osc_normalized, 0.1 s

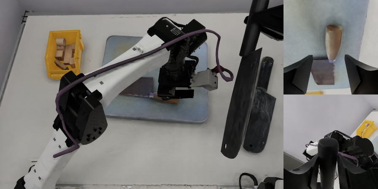R 326 -206 403, 41 89 19, 61 -12 -78, 33. L 330 -57 100, -3 -23 -97, -99 15 -1, 66. Camera 1 8 736, 43 3 -90, 1 -100 -3

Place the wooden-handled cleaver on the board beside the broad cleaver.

[0.000, 0.000, 0.000, 0.000, 0.000, 0.000, 1.00, -0.003, 0.002, 0.001, 0.000, 0.000, 0.000, -0.43]
